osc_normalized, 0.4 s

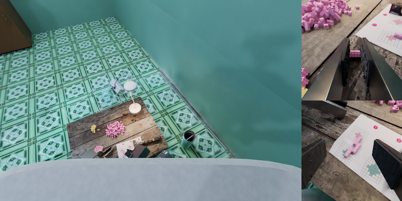R 325 169 54, 40 58 -71, 82 -57 -1, 58. L 371 278 18, 74 -51 -45, -57 -82 0, 13. Base. Camera 63 3 984, 60 1 -80, 0 -100 -1

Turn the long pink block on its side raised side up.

[0.000, 0.000, 0.000, 0.000, 0.000, 0.000, -0.21, -0.002, 0.001, -0.004, 0.000, 0.000, 0.000, 0.44, 0.000, 0.000, 0.000]
